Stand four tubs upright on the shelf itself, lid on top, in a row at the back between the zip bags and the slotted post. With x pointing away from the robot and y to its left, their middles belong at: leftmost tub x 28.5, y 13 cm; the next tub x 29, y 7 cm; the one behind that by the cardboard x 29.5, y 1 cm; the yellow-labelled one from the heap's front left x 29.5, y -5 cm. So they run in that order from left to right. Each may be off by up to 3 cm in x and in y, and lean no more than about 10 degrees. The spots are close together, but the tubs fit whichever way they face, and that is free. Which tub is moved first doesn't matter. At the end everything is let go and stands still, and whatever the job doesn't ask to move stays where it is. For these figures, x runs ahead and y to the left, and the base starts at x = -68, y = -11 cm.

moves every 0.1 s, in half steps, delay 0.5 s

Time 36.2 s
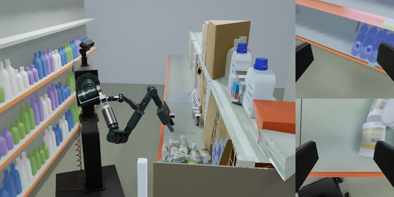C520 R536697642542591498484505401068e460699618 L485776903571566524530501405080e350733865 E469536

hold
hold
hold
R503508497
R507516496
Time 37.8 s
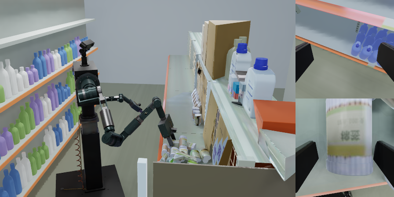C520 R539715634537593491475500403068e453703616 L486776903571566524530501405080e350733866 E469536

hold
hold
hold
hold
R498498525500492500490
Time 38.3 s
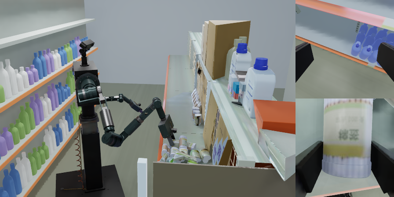C520 R539716634537593491475500403049e453703616 L486776903571566524530501405080e350733866 E469536

R498494550500482500490
R492482558502488500490
R483470556504498499490
R490452556513514495490
R498438556520526491490
R516438554531540486490
R531444550543554483490
R543464547552562485490
R553476544558566485490
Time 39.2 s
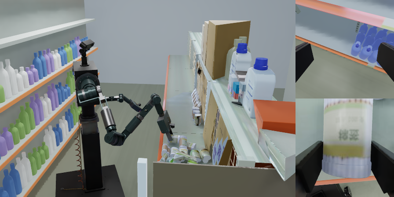C520 R536710648538593496477505403049e457704622 L486776902571566523530501405080e350733866 E469536

R553482546563564488490
R553484546565562489490e502528595
R556486548568558491490e499524601
R556490550571554494490
R556496558574550498490
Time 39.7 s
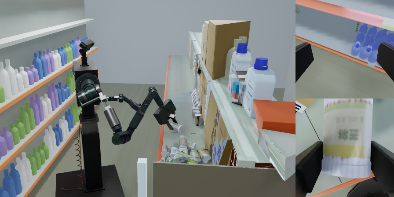C520 R544698659550586508440542432049e464708638 L486776902571566523530501405080e350733866 E469536

R558500564574544499490
R560504565577540503490
R560506565580538504490
R558510564576532507490
R558512564575528510490
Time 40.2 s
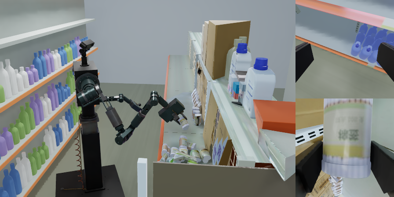C520 R560694671567570525426567512049e465714667 L486776902571566523530501405080e350733866 E469536

R553520554560522507490
R546530552545514507490e489494530
R537538540528506505490e490508501
R530544527511502501490
R521536517
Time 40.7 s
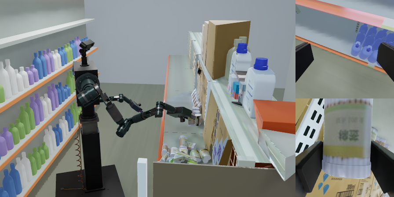C520 R577696687578548541442529576049e462711696 L486776902571566523530501405080e350733866 E469536

R511528512e493518479
R506516507e493522471
R500512502
R502504500
hold
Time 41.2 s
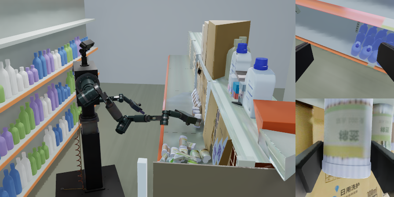C520 R589705697580538546450501587049e460709703 L486776902571566523530501405080e350733866 E469536

hold
hold
hold
hold
R498498499502500501514
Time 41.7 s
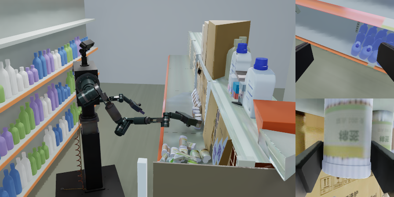C520 R589707699580537547450501586049e459711701 L486776902571566523530501405080e350733866 E469536

R496498499502500501510
R486486493500500500505
R478476485e490518476
R465464478e488522470
R452458473
R444454481500500498523
R437458489500500500523
R442468498500502500505
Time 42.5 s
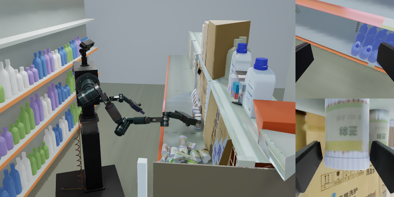C520 R587705698580537547450499586058e458712700 L486776902571566523530501405080e350733866 E469536

R448476505e470522487
R461488510e476524477
R475496506
R488498503
hold
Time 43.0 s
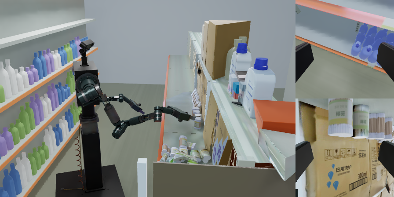C520 R572694694580537546450500586080e454716697 L486776902571566523530501405080e350733865 E469536

hold
hold
hold
hold
hold
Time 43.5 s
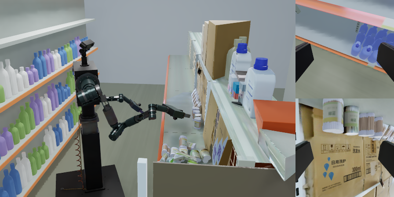C520 R566692695581537546450500587080e450720695 L486776902571566523530501405080e350733865 E469536

hold
hold
hold
hold
hold
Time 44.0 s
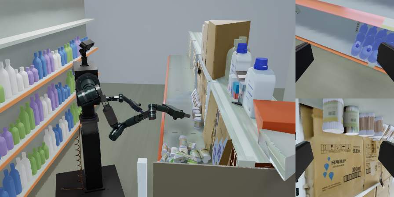C520 R566692695581537546450500587080e450720695 L486776902571566523530501405080e350733866 E469536

hold
hold
hold
hold
hold
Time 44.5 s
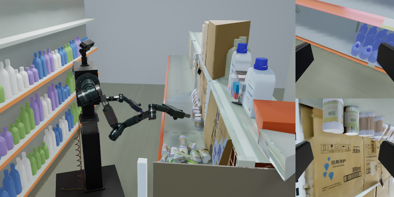C520 R566692695581537546450500587080e450720695 L486776902571566523530501405080e350733865 E469536

done
